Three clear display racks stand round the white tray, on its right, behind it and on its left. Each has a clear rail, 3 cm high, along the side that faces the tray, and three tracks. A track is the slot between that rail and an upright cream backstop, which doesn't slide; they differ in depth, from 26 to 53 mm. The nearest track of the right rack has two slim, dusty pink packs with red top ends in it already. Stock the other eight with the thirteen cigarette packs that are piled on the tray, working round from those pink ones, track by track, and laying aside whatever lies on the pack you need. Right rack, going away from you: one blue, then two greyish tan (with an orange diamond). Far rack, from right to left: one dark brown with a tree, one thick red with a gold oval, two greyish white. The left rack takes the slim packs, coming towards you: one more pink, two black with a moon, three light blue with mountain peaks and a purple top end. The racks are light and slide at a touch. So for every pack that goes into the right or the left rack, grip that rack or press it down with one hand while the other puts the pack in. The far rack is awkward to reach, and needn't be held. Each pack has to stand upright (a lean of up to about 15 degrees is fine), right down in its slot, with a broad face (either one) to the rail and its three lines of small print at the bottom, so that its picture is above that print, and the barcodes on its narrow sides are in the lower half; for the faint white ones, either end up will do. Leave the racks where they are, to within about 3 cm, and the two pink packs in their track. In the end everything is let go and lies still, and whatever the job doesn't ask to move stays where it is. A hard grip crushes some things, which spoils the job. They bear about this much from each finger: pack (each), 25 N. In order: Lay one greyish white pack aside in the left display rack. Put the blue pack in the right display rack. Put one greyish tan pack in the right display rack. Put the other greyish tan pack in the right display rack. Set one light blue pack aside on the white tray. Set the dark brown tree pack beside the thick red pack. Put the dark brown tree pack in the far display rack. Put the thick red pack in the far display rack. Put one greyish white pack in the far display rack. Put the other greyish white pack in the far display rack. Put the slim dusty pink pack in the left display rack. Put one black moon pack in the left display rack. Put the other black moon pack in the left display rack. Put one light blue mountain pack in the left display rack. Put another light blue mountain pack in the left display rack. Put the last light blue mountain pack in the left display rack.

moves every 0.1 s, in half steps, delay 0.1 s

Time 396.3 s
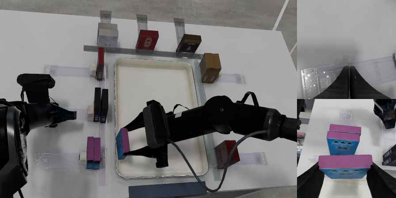C560 R519650303424565490482494598050 L479678331530582549595469492000

R495492491487510507500 L500514482494500503500
R497492494496504504500 L500514482494502503500
R499492494 L498516482494502503500
R499492494 L498516480492500503500
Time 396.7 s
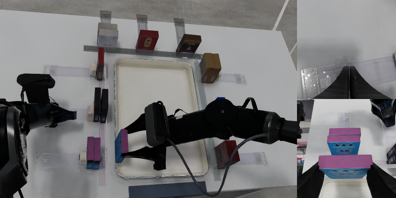C560 R519651303422562491488500599050 L479678331530582549595469492000

R500492496 L500516480492502503500
R500494496 L500514482494502503500
L500514482494500503500
L500514482494502503500
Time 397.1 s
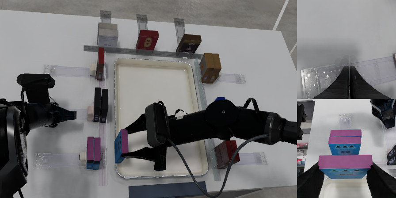C560 R519650302422561491489500599050 L479678331530582549595469492000

L500516480494502503500
L498516482494502503500
L500516480492502503500
L500514480492502503500
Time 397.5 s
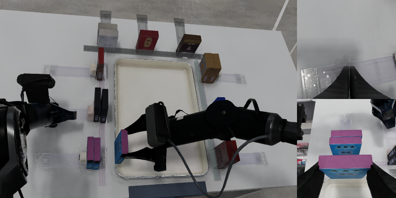C560 R519650302421561491489501599050 L479678331530582549595470492000

L500514482494500501500
R482508498500500504500 L500516482494500503500
R462514496499500510500 L500514482494502503500
R456520495501498508500 L500516480494502503500
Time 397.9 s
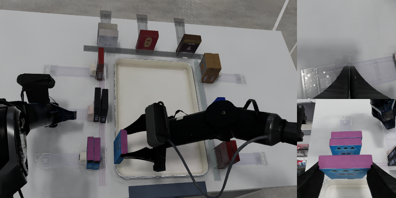C560 R518650302421560491489501599050 L479678331530582549595469492000

R458522499 L500516480492502503500
R466516502 L500514482494502503500
R472512503 L500516480494502503500
R480512502 L500516482494502503500
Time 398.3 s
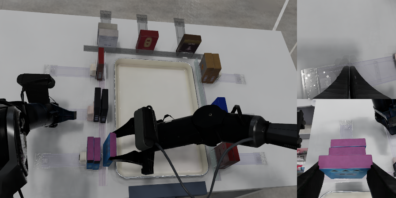C560 R513653301419558491489501599050 L479678331530582549595469492000

R486512502 L500516480492502503500
R490516503 L500514480492500503500
R490518503502498496500 L500514482492500501500
R492524503503498492500 L498516482494500503500
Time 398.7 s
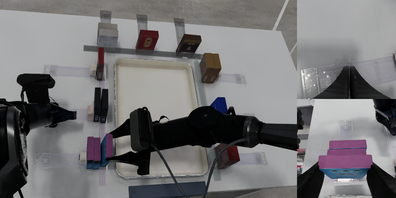C560 R511655301419558491490501599050 L479678331530582549595469493000

R492526503501498488500 L498514482494502503500
R494520501501498490500 L500514482494502503500
R496520502501498490500 L500516480494502503500
R496520502503498492500 L500516482494502503500
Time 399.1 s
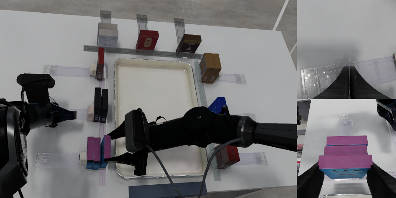C560 R511658301422562491490501599050 L479678331530582548595469493000

R496520502503498492500 L500516480494502503500
R496520502503498492500 L500516480492502503500
R496520502501498494500 L500516480492502503500
R496516502 L500516480492502503500
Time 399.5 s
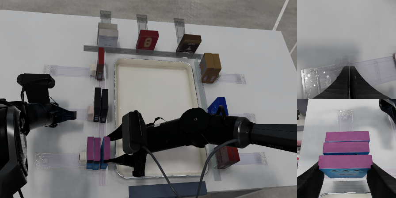C560 R511660301424565491490501599050 L479678331530582549595469492000

R496512504 L500514482494502503500
R496508504 L500514482494502503500
R496508504 L500516482494502503500
R496506504 L500516482494500503500
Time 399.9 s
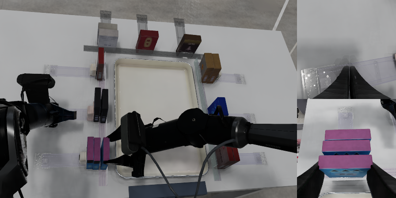C560 R510661301425566491490502599050 L479678331530582548595469492000

R496506504 L500514480494502503500
R498504502 L500516480492502503500
L500516480492500503500
L500514482494500503500
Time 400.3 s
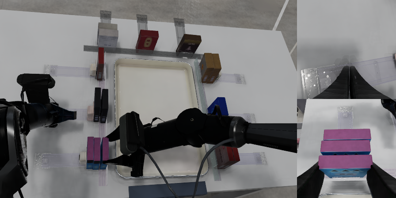C560 R510662301425566491489501599050 L479678331530582549595469492000

L498514482494500503500
L498516482494502503500
L498516480492502503500
L500514480492502503500
R500504500 L500514482494500501500
R500510500 L500516482494502503500
R500508500500500500533 L500516482494502503500
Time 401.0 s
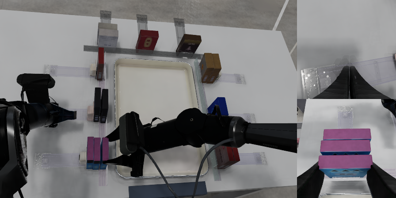C560 R510662301426566491489501599050 L479678331530582548595469492000

R500504500500500500533 L502516480494502503500
R500504500500500500521 L500516480494502503500
L500516480492502503500
L500516480492500503500
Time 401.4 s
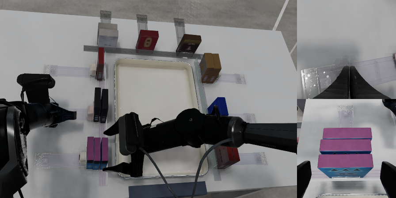C560 R510663301426566491488501599082 L479678331530582549595470492000

L500514482494500501500
L500514482494500503500
R512488499 L500502482494502501500
R522474500 L502488482494502501500
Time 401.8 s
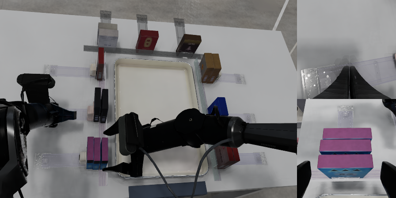C560 R510663301425566491488501599082 L479678331530582548595469492000

R534452500 L504464482494502501500
R544438501 L506444487
R546422499 L503416492500502502540
R544414499 L502394500504502500540
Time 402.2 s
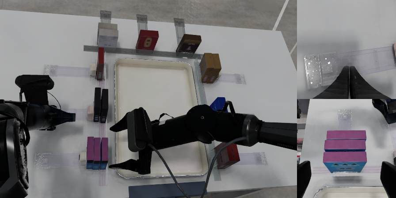C560 R514655302425565491489500599082 L478675328528586543595471495007

R532440498 L504416502506502501540
R520468498 L506446501504504500538
R508486499 L506470503504504498525
R504492500 L507474507506504499509
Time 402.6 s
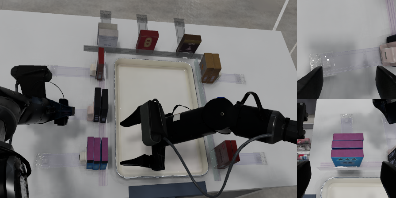C560 R518647301425566490488501599082 L478667327528586543596471495066

R504492500 L507474509506502499500
R504490502 L505474509506502499500
R504492502 L505480507506502499500
R502494502 L504488502
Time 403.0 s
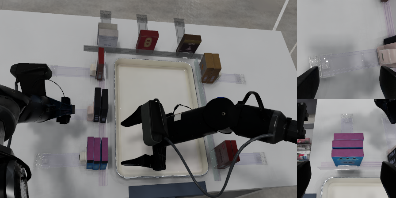C560 R518646302425566490488501599082 L478664328528585544596471495071

L502494502
hold
hold
hold
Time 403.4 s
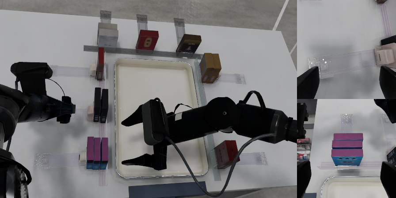C560 R519646302425566490488501599082 L479664328529585544595471493071

hold
hold
hold
hold
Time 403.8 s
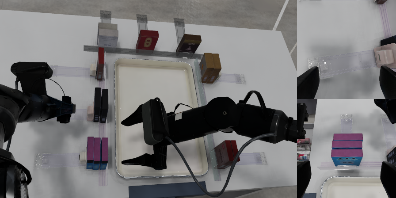C560 R518646302425566490488501599082 L479663328529585545595471493071

hold
hold
hold
hold
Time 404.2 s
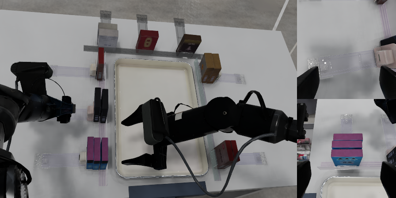C560 R518646302425566490488501599082 L479663328529585545595471493071

hold
hold
hold
hold
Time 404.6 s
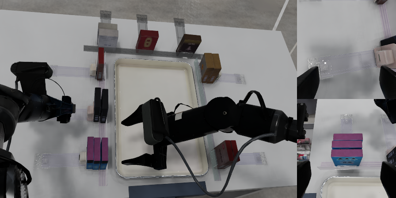C560 R518646302425566490488501599082 L479663328529585545595471493071

done
